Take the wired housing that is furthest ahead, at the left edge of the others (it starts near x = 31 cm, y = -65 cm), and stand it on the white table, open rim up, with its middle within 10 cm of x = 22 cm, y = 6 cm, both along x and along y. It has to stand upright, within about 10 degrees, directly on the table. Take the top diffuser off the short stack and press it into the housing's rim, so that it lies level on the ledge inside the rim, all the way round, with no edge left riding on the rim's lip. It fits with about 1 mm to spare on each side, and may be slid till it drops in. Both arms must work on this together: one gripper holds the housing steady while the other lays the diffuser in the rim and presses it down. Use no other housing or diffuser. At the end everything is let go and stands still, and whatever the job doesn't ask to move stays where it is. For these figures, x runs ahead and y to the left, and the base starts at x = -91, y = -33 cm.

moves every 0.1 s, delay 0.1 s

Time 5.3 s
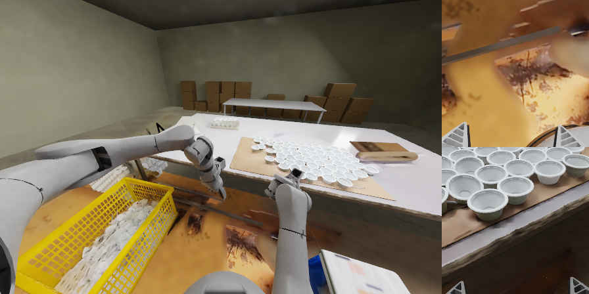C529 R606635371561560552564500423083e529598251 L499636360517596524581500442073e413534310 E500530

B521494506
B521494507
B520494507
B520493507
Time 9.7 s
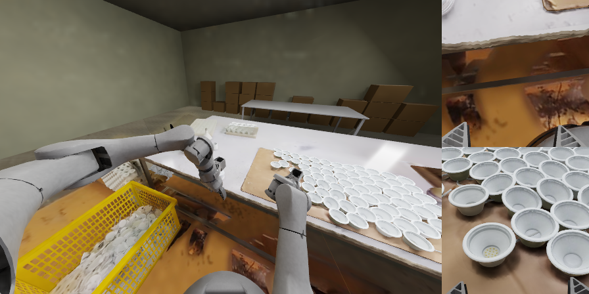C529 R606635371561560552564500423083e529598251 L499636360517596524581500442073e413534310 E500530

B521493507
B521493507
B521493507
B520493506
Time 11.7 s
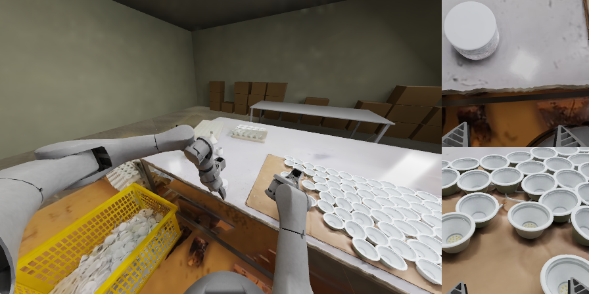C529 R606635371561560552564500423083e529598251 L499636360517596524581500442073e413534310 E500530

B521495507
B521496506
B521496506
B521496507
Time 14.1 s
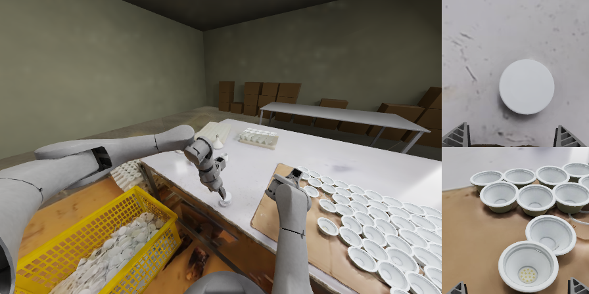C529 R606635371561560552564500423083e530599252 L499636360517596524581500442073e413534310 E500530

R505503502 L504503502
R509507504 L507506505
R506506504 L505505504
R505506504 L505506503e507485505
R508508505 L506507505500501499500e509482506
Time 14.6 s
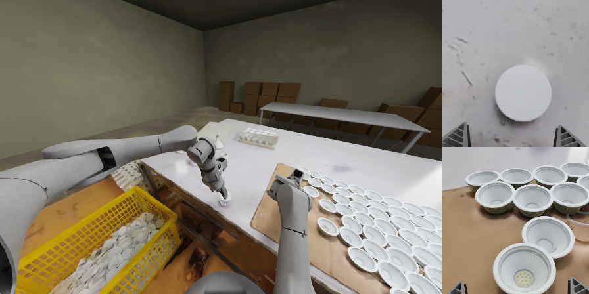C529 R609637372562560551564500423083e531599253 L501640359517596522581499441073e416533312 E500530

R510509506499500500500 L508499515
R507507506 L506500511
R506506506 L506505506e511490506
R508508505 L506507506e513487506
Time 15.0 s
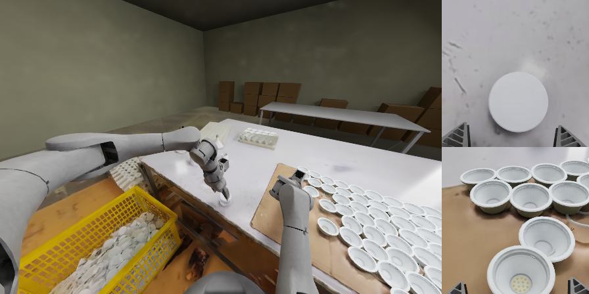C529 R613640373562560550563499423083e533600255 L503640362518596523580499441073e418530313 E500530

R508508505 L507501511
R506507506 L507501510
R504505505 L504503506
R504505504e509504500 L503504504e509492504
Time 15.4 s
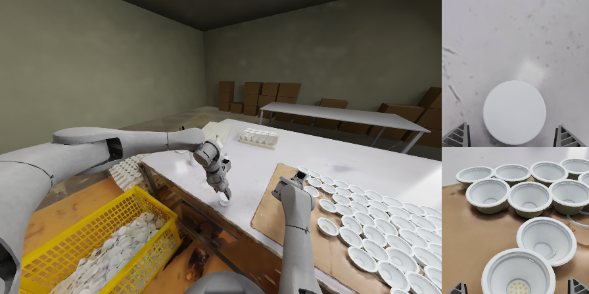C529 R616643375562560550564499423083e535601256 L506642364518595523581499441073e422527315 E500530

R504506504e509504500 L502506503e509491504
R506505503 L504501508
R505505503 L503501507
R503505504 L502504504
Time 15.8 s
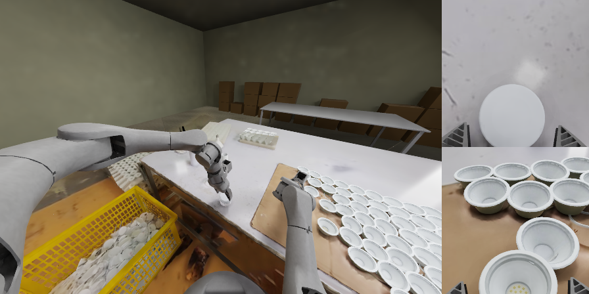C529 R618644376562560550564499423083e537602257 L507644365518596523581499441073e425525316 E500530

R503505504 L502504504
R502504503 L502505503e508494503
R502503503 L501505502e508493502
R501503503 L502498506
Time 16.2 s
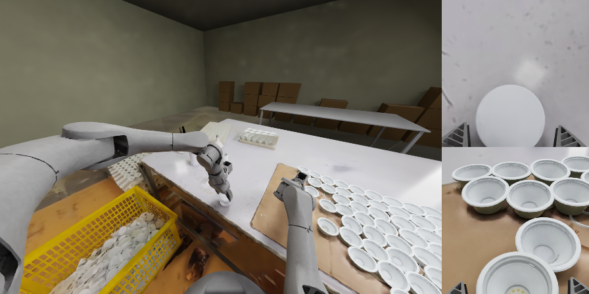C529 R619646377562560550564499423083e538602257 L508646365518596523580499441073e426525317 E500530

R501503503 L502499505
R501503503 L500502502
R501503503 L500503502
R501503502 L500503502
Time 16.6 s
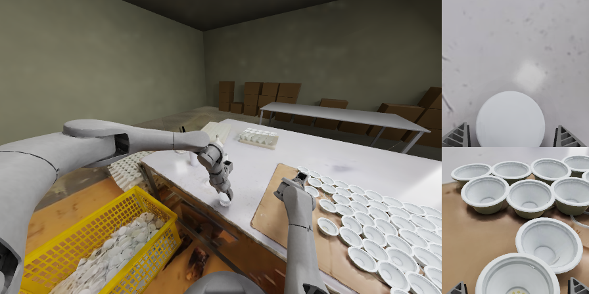C529 R620647378562560550564499423083e539602258 L509646366518595523581499441073e428524317 E500530

R501503502 L500504502
R501503502 L500504502e505496501
R501503503 L500504501e505496501
R501503503 L501499504
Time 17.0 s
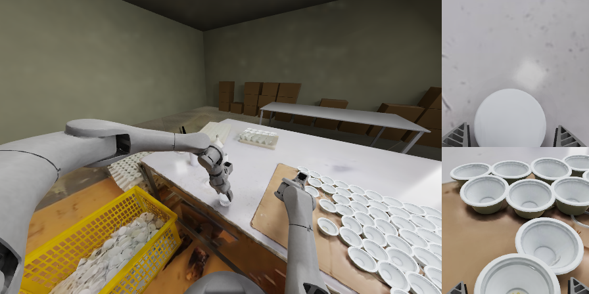C529 R621647378562560550564499423083e539602258 L508648366518596523581499441073e428523318 E500530

R501503503 L501500503
R501503502 L501502502
R501503502 L501503502
R501504503 L500503502
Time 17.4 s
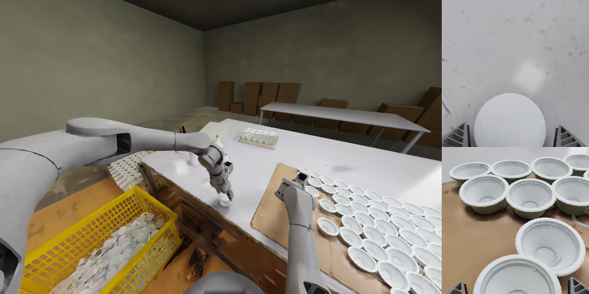C529 R622648378562560550564499423083e540602259 L509647367518595523581499441073e429523318 E500530

R500503503 L499503502
R499501502e505502498 L499502501
Re505502498 L499502501
hold
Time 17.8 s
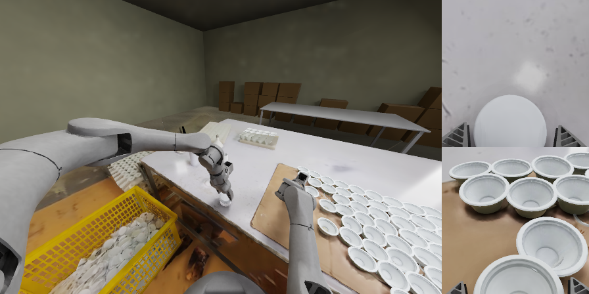C529 R622648379562560550563500423083e541602259 L509648367518595523581499441073e429523318 E500530

R497502501
R497502501
R498501500
hold
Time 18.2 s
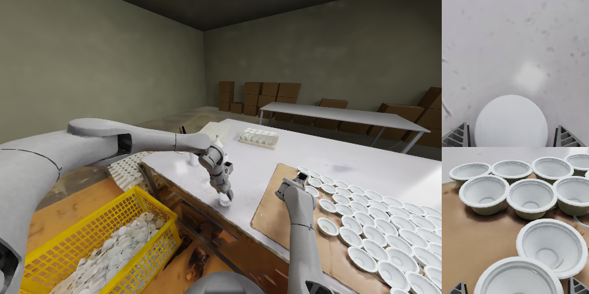C529 R622648379562560551564500423083e542603259 L509648367518595524581499441073e429523318 E500530

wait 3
R500501500
R501502500
R501503500
R501504500
R501504500
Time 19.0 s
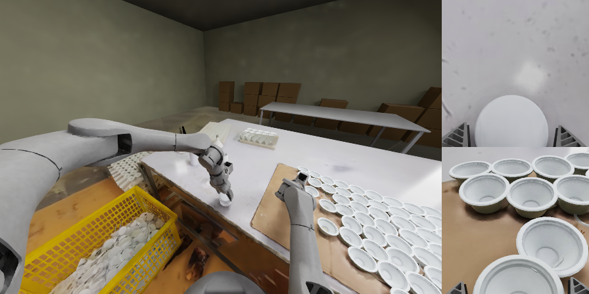C529 R622649379562560550564499423083e542603259 L509648367518595524581499441073e429523318 E500530

R501503500
R501502500
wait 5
R501500499500500499495 L500500500499500500495
R501500499500500499495 L500500500499500500495
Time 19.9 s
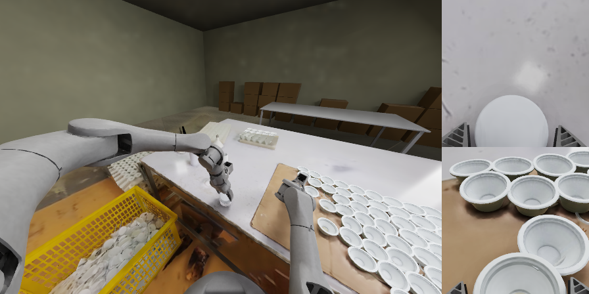C529 R622650379562560551564500423082e542603258 L509648367518595523581499441070e429523318 E500530

R500500500500500500491 L500499499500500500491
R500499500500500500491 L501499499500500500491
R499499500500500500495 L500499500500500500491
R500499500500500500495 L500500500500500500491
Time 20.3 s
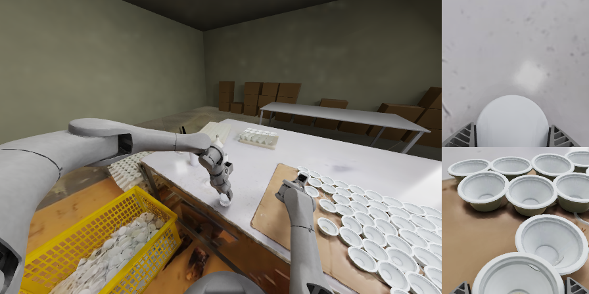C529 R622650379562560551564499423078e542603258 L509648367518596523580499441061e429523318 E500530

R500499501500500500495 L500500500500500500495
R500500500500500500506 L500500500500500500495
L500500500500500500495
L500500500500500500506
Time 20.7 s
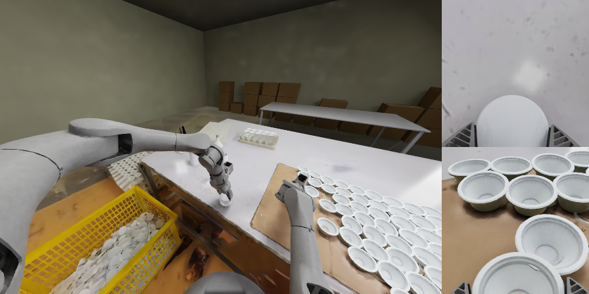C529 R622650379562560551564499423078e542603258 L509648367518596523580499441061e429523318 E500530

R500493500 L500493500
R500486500 L500486500
R487476503500495500500 L487476505
R473470506501490500500 L475470510
R460468508501485500500 L465467514
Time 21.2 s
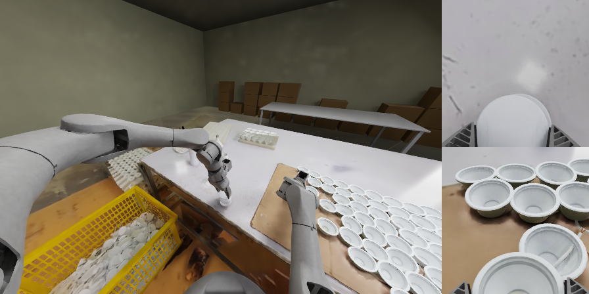C529 R617642380558560555569499428078e542603258 L504641369518596523581499441061e425519316 E500530

R456470507500483500500 L460466515
R455470507500483500500 L457466517
R455470507501483500500 L456466517
R459473506501484500500 L460470517
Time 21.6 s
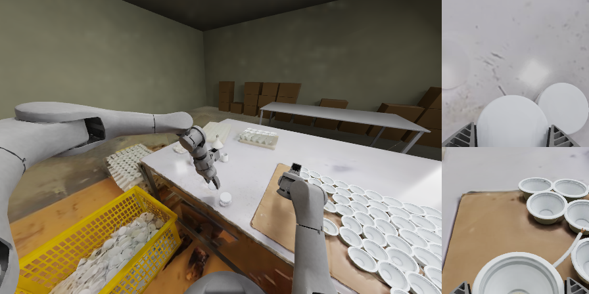C530 R599630383543560567584500446078e543604256 L488629374518596522580498440061e417512311 E500530

R464475506500486499500 L464472516
R479485504500492499500 L479483509
R492491504501497500500 L492493504
R497497502 L499498501
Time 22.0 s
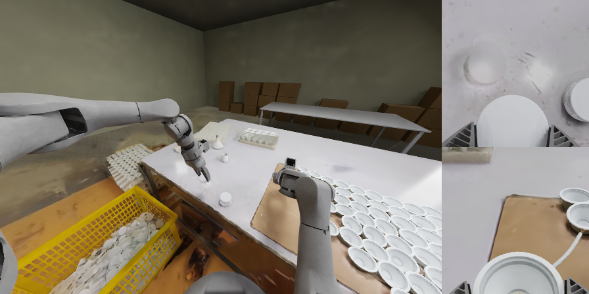C529 R591625384536560571590498456078e544604256 L479623377518596523581499441061e412508307 E500530

R498497502
R498497502
R498497502
R499498501
hold
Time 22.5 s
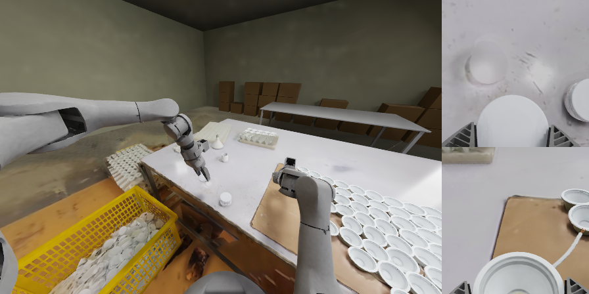C529 R590624384535560572590499457078e544604256 L479622378518596523581499441061e412508307 E500530

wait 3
L498500502e502499501
L491500508e499500499
L479501514501500500500e495501497
L469501517e490502494
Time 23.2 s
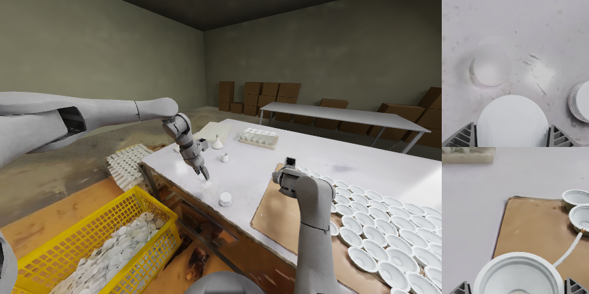C529 R590624384535560572590499457078e544604256 L475622381519595524580500440061e411508306 E500530

L460502517501500499500e487503491
L454502515e486503490
L451503510499499500500e487503490
L453503505498498501500e490503492
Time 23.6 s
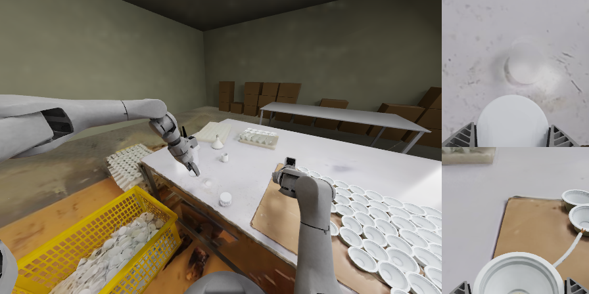C529 R590624384535560572590499457078e544604256 L458622388519595525579500439061e406509303 E500530

L461502502497498501500e492503494
L476501501e495503497
L490503499e498502498
L497503498
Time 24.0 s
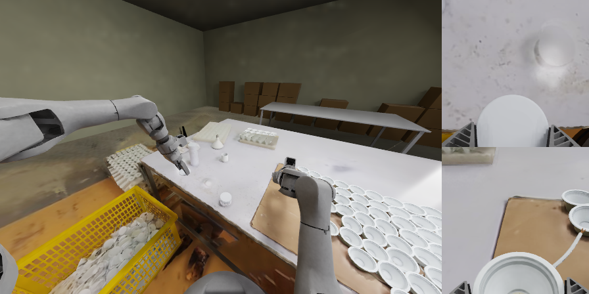C529 R590624384535560572590499457078e544604256 L448621388518596523580499440061e404509301 E500530

L498502499
L499502499
L499502499
L499502499
L499502499
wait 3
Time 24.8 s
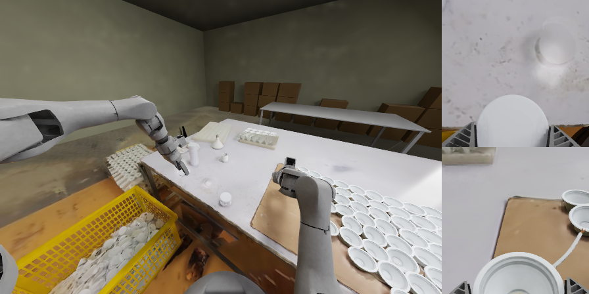C529 R590624384535560572590499457078e544604256 L447622388518596523580499440061e404510301 E500530

hold
R493501505500498501500e500500500
R473504517501494502500e499499504
R445508533501489504500e496497508
R420512544501484504500e494495513
R399511549502479504500e492493516
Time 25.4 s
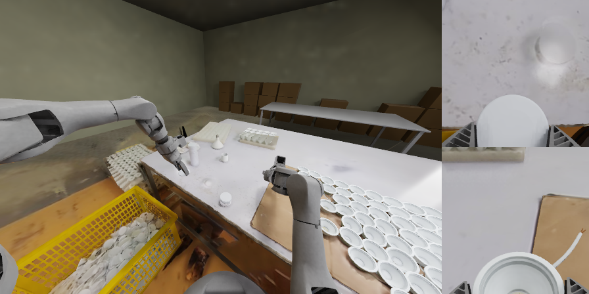C529 R569627396520560577596504471078e543603259 L447622388518596523580499440061e404510301 E500530

R381512546502476504500e491492518
R371512538502474503500e491491520
R367513527502472501500e491490521
R370516515502472499500e492489521
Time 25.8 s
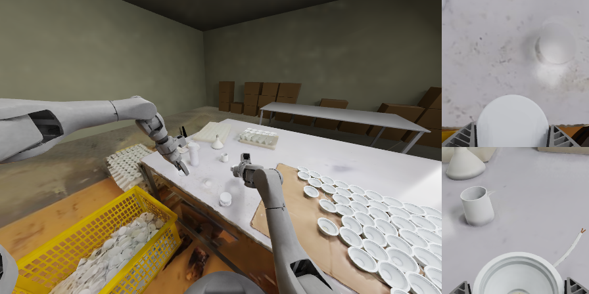C529 R515632410487558580599509510077e539600265 L447622388518596523580499440061e404510301 E500530

R380519502501472497500e492489520
R397522493501474495500e493489518
R416523487501477494500e494491515
R436522484501481495500e496492512
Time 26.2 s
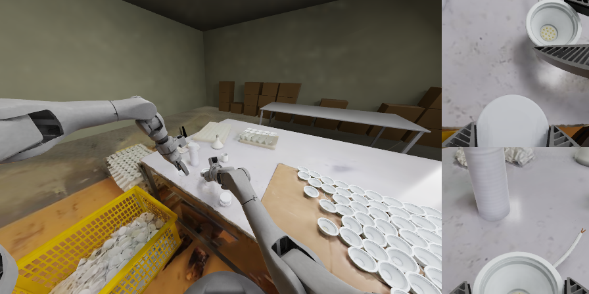C529 R470642407460559571588504547077e537596271 L447622388518596523580499440061e404510301 E500530

R457518486501486495500e497494509
R477512492501492496500e498496506
R493505499500497498500e499498504
R500501502
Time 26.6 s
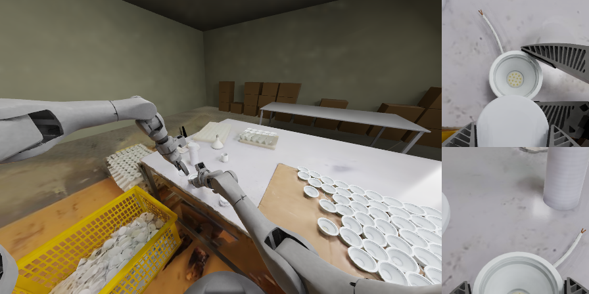C529 R458647402453560565581500558077e536595274 L447622388518596523580499440061e404510301 E500530

R502500502
R502500501
R502500501
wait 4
L503503505e504502504
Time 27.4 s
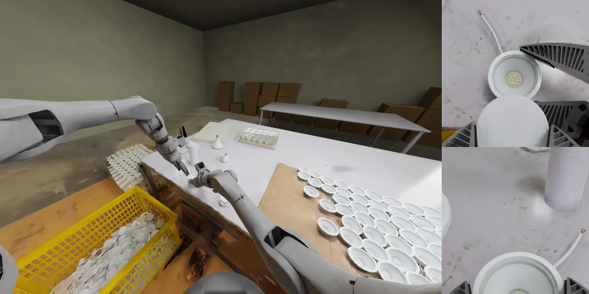C529 R458647403453560565581500559077e536594274 L447622388518596523580499440061e405510302 E500530

L509512515500499500500e514506513
L518521525e526510523
L524527528e534513527
L525528524e534514524
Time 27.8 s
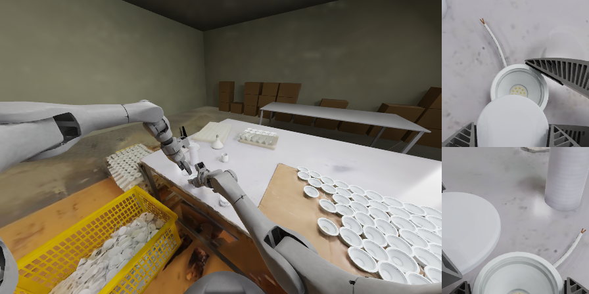C529 R458647403453560565581500559077e536594274 L452629397518596523581499442061e411513308 E500530

L519519516e525511516
L510509505e511505507
L504502501
hold
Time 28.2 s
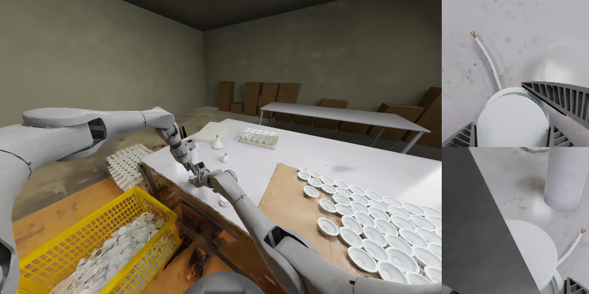C529 R458647403453560565581500558077e536594274 L456634401517596523581499441061e418516313 E500530

hold
hold
hold
hold
hold
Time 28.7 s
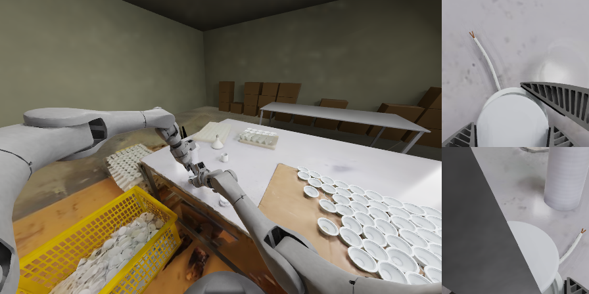C529 R458647403453560565581500558077e536594274 L457634400518596523581499441061e419516313 E500530

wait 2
R500503500 L501506500
R500506500 L502511501
R500504501 L501511500
R500504500 L501511500
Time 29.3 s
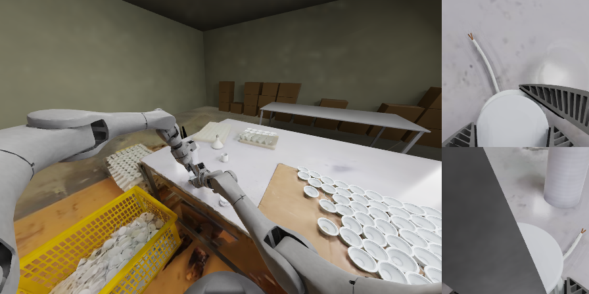C529 R458648403454561565581500558077e536594275 L458637401518596523581499441061e419517313 E500530

R499504500 L500512500
R499504500e508502503 L500512500
R500504499e509503503 L500510501
R502503501 L500509501e506500502
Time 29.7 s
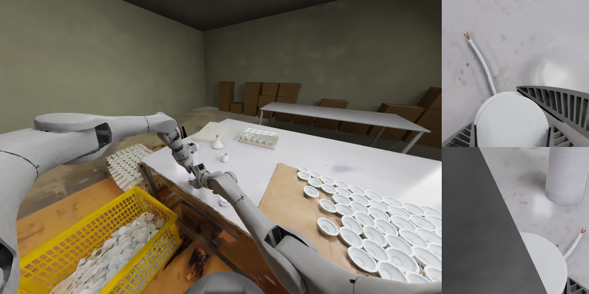C529 R458650403453560565581500558077e537595275 L458640401518596523581499441061e420519314 E500530

R500504500 L501509500e505499502
R497503499 L503503502
R497502499 L503504502
R497501498 L502506500
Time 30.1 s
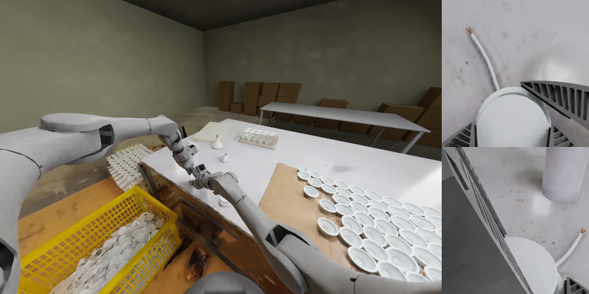C529 R459651403454561565581500558077e538595276 L458643402517596523581500441061e422520315 E500530

R497501498 L502506499
R497501498e507502502 L501506499
R498502498e508502502 L501506499
L501504499
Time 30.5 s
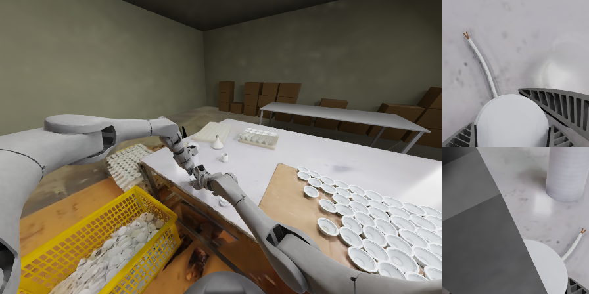C529 R458651403453560565581500558077e539595276 L458645402518596523581499441061e423520315 E500530

L500504499
R498501498 L500504499
R498501498 L500505498
R498501499 L500504499
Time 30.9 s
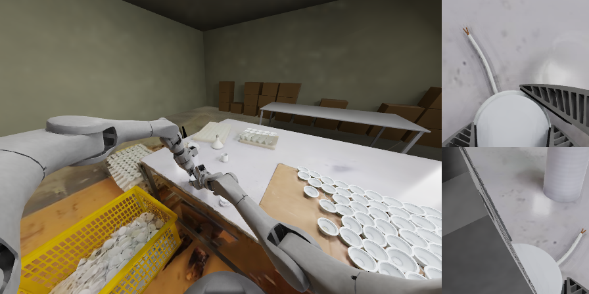C529 R458651403454560565581500558077e539595276 L458646402518596523581499441061e423521315 E500530

R499502499 L500504499
R499502499 L500504499
R500502499 L500505499
Re506501503 L500504499
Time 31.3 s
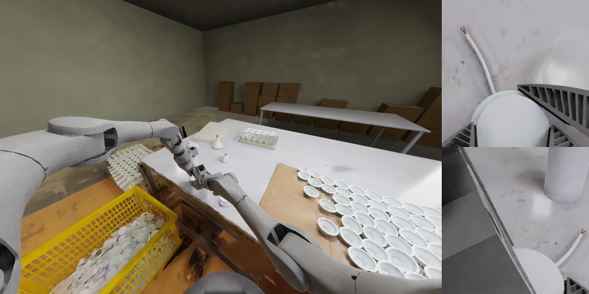C529 R458651403453560565581500558077e540595277 L458647402518596523581499441061e423522316 E500530

Re507501503 L500503499
L500503499
L500504499
L500505499
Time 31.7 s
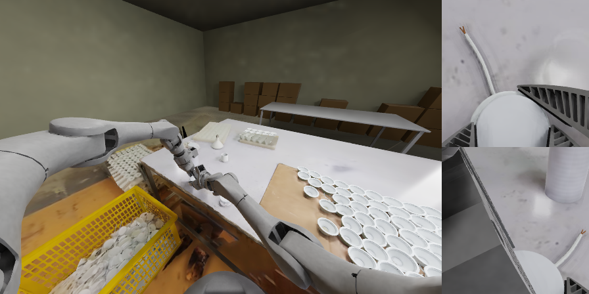C529 R458651403453560565581500558077e541595277 L458648402518596523581499441061e423522316 E500530

L500505499
L500503499
L500502499
hold
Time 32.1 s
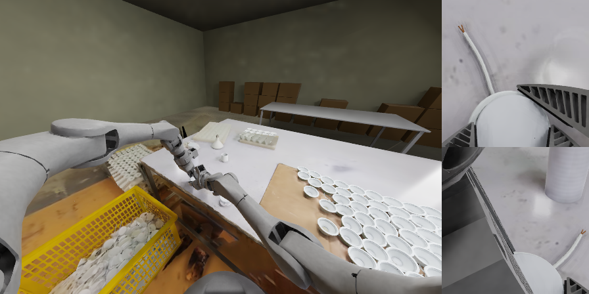C529 R458651403453560565581500558077e541595277 L458649402518596523581499441061e423523316 E500530

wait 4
L498500500
L497500501
L497500501
hold
hold
hold
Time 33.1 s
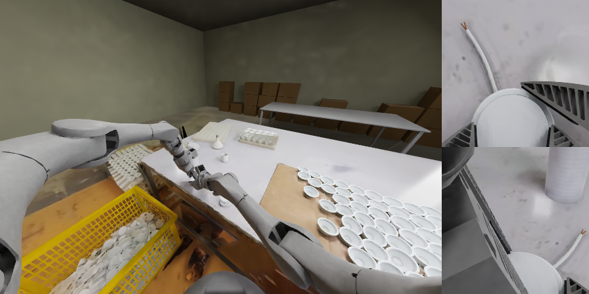C529 R458651403453560565581500558077e541595277 L458649402518596523581499441061e423523316 E500530

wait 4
L500499500500500500514
L500499500500500500507
hold
hold
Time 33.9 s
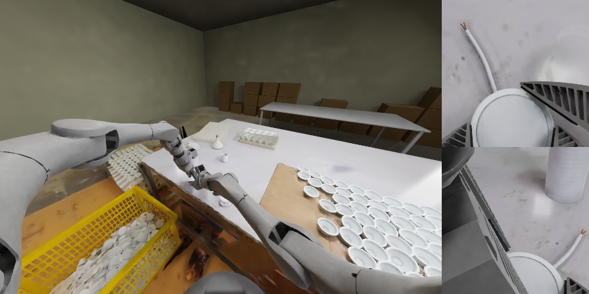C529 R458651403453560565581500558077e541595277 L458649402518596523581499441068e423523316 E500530

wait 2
L500498499
L500496500
L501496500500500500495
L503498500500500500495
